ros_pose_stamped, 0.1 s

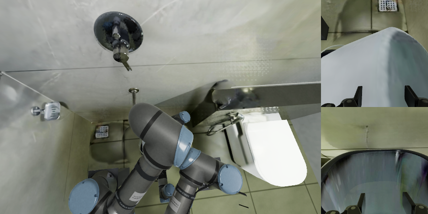R 94 -47 161, 93 0 -38, -1 100 0, 56. L 341 -47 383, 1 49 -87, 100 0 1, 63. Camera 121 26 1457, 34 -9 -94, -9 -99 6
right_pose: {position: {x: 0.0939, y: -0.0472, z: 0.1614}, orientation: {x: -0.003, y: 0.829, z: 0.000, w: 0.559}}
right_gripper: {position: 0.0561}
left_pose: {position: {x: 0.3406, y: -0.0470, z: 0.3833}, orientation: {x: -0.684, y: -0.684, z: -0.184, w: 0.178}}
left_gripper: {position: 0.0629}

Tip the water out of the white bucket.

right_pose: {position: {x: 0.0940, y: -0.0472, z: 0.1614}, orientation: {x: -0.003, y: 0.829, z: 0.000, w: 0.559}}
right_gripper: {position: 0.0558}
left_pose: {position: {x: 0.3289, y: -0.0487, z: 0.3863}, orientation: {x: -0.683, y: -0.684, z: -0.196, w: 0.165}}
left_gripper: {position: 0.0632}
